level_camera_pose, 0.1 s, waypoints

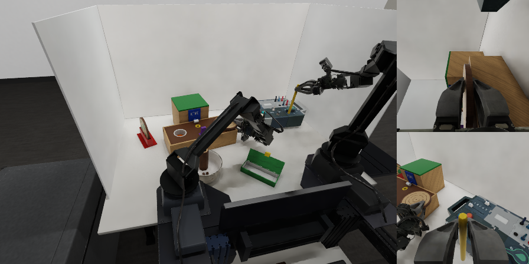R 476 377 867, -73 40 56, 61 0 79, 11. L 190 565 864, -64 1 77, 0 100 -1, 9. Camera 664, 0 59 81, 100 0 0
R619594467427540556561500579011 L547641466436501577500600499009

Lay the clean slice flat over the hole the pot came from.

R619594467427540556561500579000 L548643466436501577502600501000
